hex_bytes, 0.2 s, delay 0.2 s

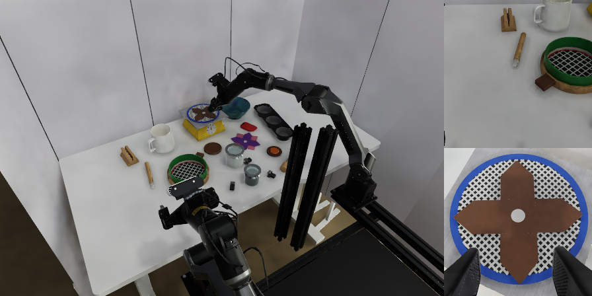R -32 710 1078, -56 76 33, 52 1 86, 48. L -104 644 527, -44 48 76, 86 0 51, 100. Camera 848, 0 66 75, 100 0 0

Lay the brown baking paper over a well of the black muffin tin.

7FC80384480080080088D800800800800800800000
